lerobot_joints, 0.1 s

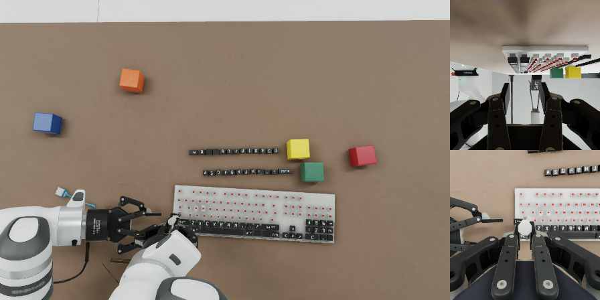R joints 51 13 10 -108 -27 126 80, 368 127 146, 35 -3 -94, -7 -100 0, 15. L joints -1 -4 -4 -154 -78 109 -30, 360 183 69, -3 -92 -38, 100 -3 1, 42. Camera 457 4 867, 11 0 -99, -1 -100 0
{"right_j1.pos": 50.6, "right_j2.pos": 12.7, "right_j3.pos": 10.3, "right_j4.pos": -107.7, "right_j5.pos": -26.7, "right_j6.pos": 125.5, "right_j7.pos": 80.2, "right_grip.pos": 17, "left_j1.pos": -1.0, "left_j2.pos": -4.2, "left_j3.pos": -4.2, "left_j4.pos": -154.2, "left_j5.pos": -78.3, "left_j6.pos": 109.1, "left_j7.pos": -30.2, "left_grip.pos": 48}

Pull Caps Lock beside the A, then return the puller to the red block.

{"right_j1.pos": 50.5, "right_j2.pos": 12.3, "right_j3.pos": 10.3, "right_j4.pos": -108.0, "right_j5.pos": -26.9, "right_j6.pos": 125.8, "right_j7.pos": 80.4, "right_grip.pos": 0, "left_j1.pos": -0.7, "left_j2.pos": 2.8, "left_j3.pos": -3.9, "left_j4.pos": -148.8, "left_j5.pos": -78.6, "left_j6.pos": 103.0, "left_j7.pos": -28.2, "left_grip.pos": 48}
